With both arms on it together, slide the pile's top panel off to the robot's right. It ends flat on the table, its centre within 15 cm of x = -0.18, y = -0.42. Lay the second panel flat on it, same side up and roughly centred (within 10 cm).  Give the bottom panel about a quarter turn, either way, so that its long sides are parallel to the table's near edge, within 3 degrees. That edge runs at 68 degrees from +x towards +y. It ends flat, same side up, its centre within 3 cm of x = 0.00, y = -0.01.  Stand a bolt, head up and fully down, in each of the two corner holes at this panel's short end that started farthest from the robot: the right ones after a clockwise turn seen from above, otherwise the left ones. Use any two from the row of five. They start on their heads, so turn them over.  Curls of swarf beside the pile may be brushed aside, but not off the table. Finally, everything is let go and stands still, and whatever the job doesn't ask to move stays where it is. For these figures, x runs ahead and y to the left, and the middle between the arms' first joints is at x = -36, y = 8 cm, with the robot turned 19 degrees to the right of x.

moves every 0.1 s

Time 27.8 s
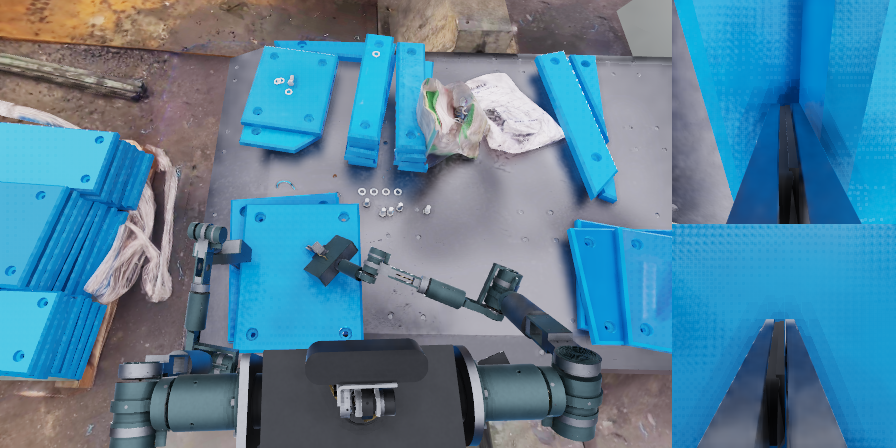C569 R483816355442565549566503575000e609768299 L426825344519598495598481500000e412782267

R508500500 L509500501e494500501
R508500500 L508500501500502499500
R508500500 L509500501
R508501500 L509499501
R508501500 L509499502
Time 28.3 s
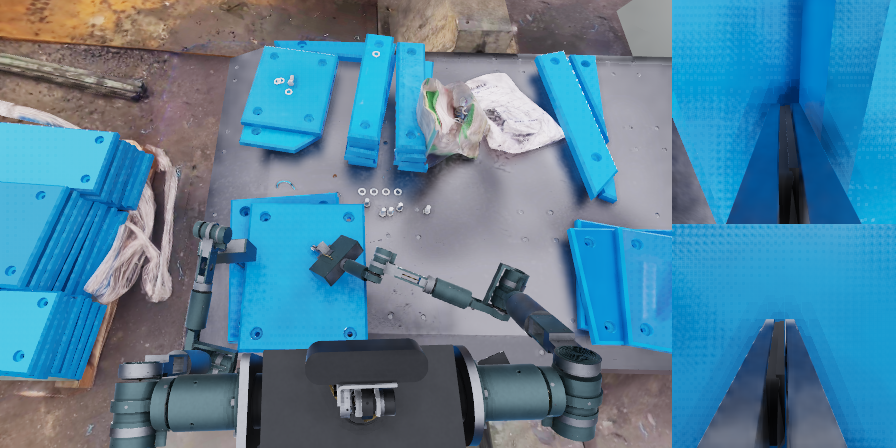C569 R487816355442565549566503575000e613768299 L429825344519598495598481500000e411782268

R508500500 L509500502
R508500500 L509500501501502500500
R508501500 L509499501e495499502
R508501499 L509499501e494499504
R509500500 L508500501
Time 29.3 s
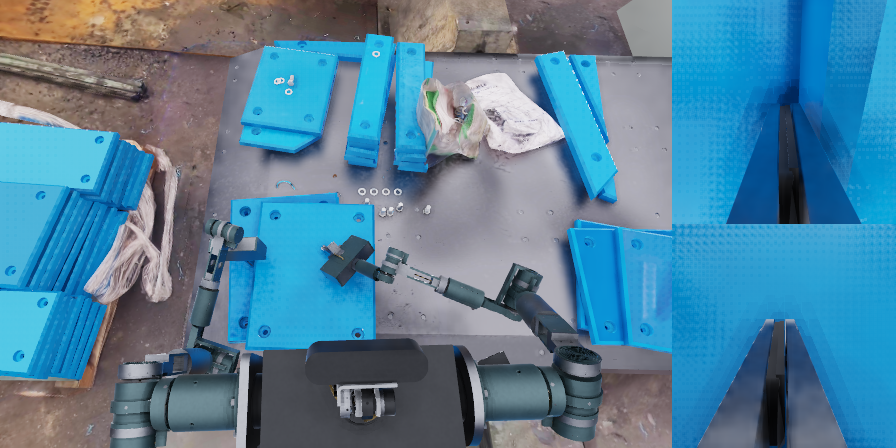C569 R495816354442565549566503575000e621767298 L437825346519598495598481497000e412781270

R507501499 L509499501e494499504
R508501499 L508499501500502499500
R508501499 L509500501
R508501499 L509500501500502500500
R508500499 L509499501
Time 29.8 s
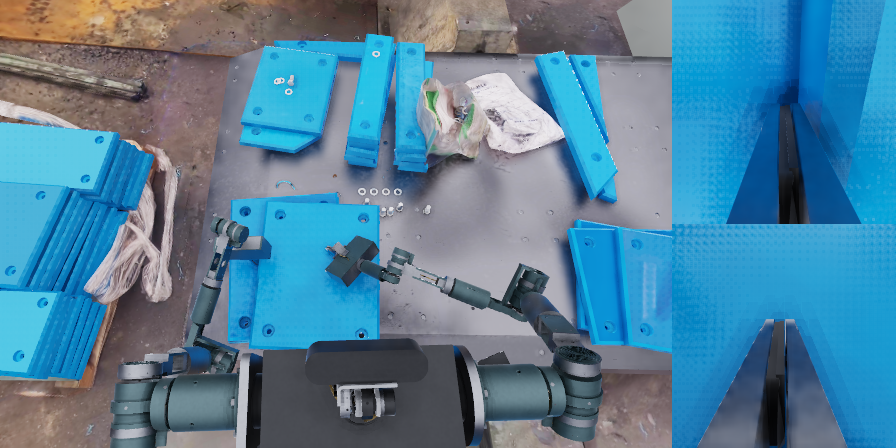C569 R499816354442565549566503575000e625767298 L441825347518598494598481496000e411781272

R508501499 L509499501500503499500
R508501499 L509500501e495499504
R507500499 L508500501e495499504
R507500498 L508499501
R508501499 L509499501500502500500
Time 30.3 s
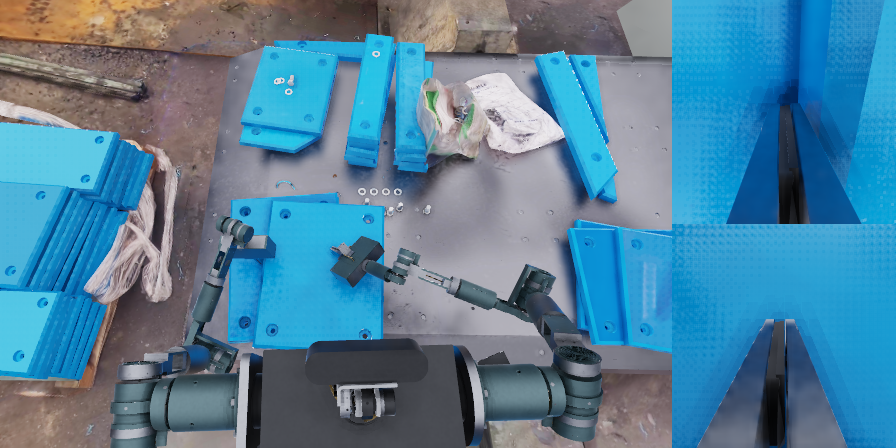C569 R503816354442565549566503575000e629766298 L444825347519598493598481494000e411780274

R508501499 L509499501
R508501499 L509499501501503499500
R508500499 L509500501e496499504
R508501499 L508500501e495498505
R508501499 L508499501
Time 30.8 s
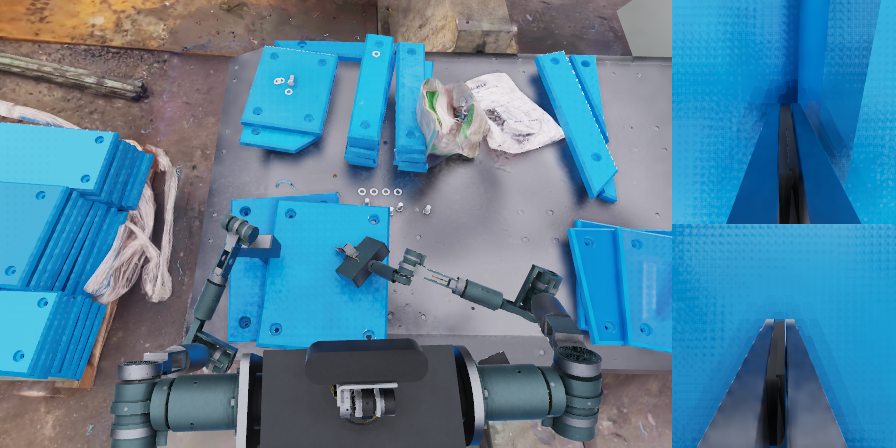C569 R507816353442565549566503575000e632765297 L448825348519598494598481492000e411780275

R508500499 L509499501500502500500
R508500499 L509499501
R508501499 L509499501500502499500
R508501499 L509500501
R508500499 L509500501500503499500e496498506
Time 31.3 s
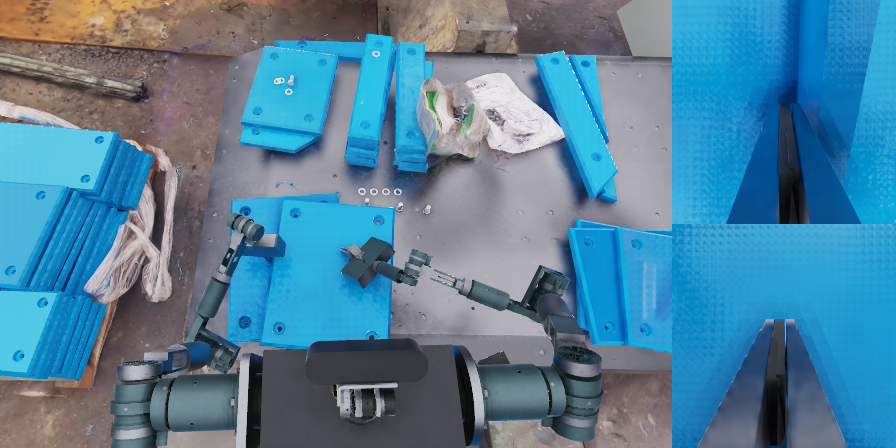C569 R511816353442565549566503575000e636764297 L452825349519598493598481490000e412779277

R508501499 L509499501e495497507
R508501499 L508499501
R508501499 L508499501500502500500
R508500499 L509499501
R508500499 L509499501
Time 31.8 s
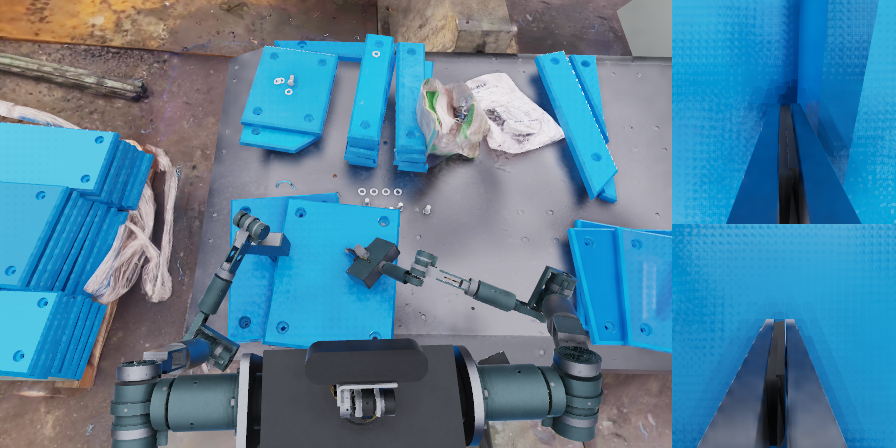C569 R514816352442565549566503575000e640763296 L455824349518598492597481488000e412778280

R508501499 L509500501501502499500
R508501499 L509500501e495498506
R504497499 L505499501e493497506
R501494500 L500500500
R500493500 L499500500
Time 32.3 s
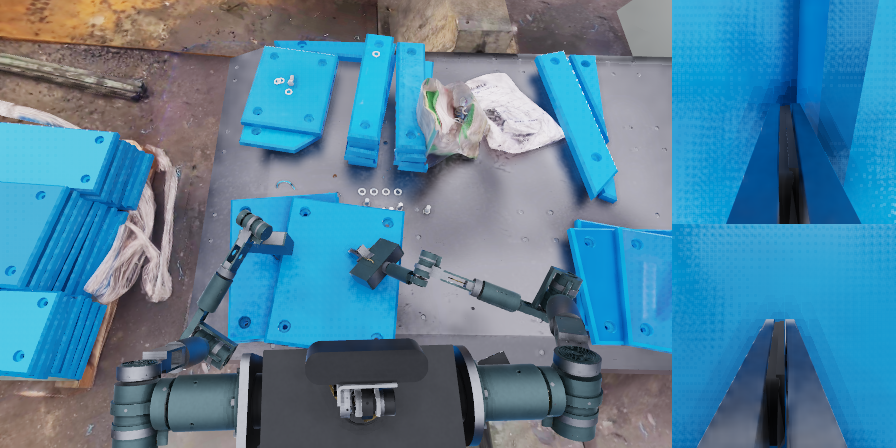C569 R517815352442566548566503575000e642762296 L458824350519598493597480486000e411777281

R500493500
R500494500 L499500500
R500494501 L499501500
R500494501 L499501500
R500495501 Le495498503
